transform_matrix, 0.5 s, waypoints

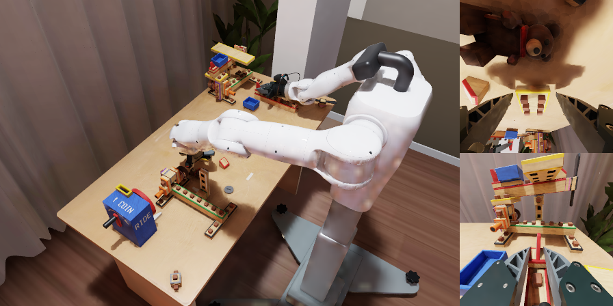R 594 -439 61, 96 0 -29, 0 -100 -1, 22. L 572 69 28, 18 -46 -87, 94 35 0, 76. Camera -79 816 1036, 39 -58 -71, -83 -56 0
right matrix: 0.286 -0.004 0.958 0.594 -0.008 -1.000 -0.002 -0.439 0.958 -0.007 -0.286 0.061; gripper: 0.022
left matrix: -0.303 0.937 0.176 0.572 0.813 0.350 -0.464 0.069 -0.496 0.002 -0.868 0.028; gripper: 0.076

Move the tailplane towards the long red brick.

right matrix: 0.284 -0.005 0.959 0.594 -0.008 -1.000 -0.003 -0.438 0.959 -0.006 -0.284 0.061; gripper: 0.023
left matrix: -0.295 0.940 0.173 0.574 0.813 0.342 -0.471 0.061 -0.502 0.002 -0.865 0.016; gripper: 0.036
